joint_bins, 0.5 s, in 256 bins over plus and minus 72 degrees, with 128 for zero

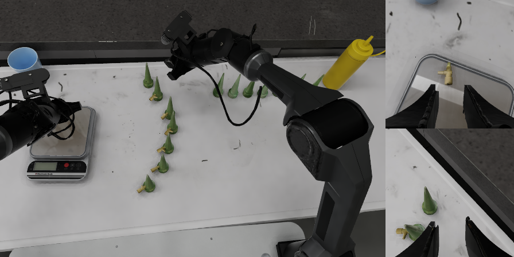R joints 21 121 -92 34 31 -55, 492 -34 132, 48 50 -73, 78 -61 9, 27. L joints -16 93 -46 42 23 -72, 371 263 83, 54 16 -83, 28 -96 0, 25. Camera 2 5 718, 44 -11 -89, -8 -99 9

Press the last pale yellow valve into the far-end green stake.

125 148 95 136 156 111 70 128 128 128 128 128 128 62
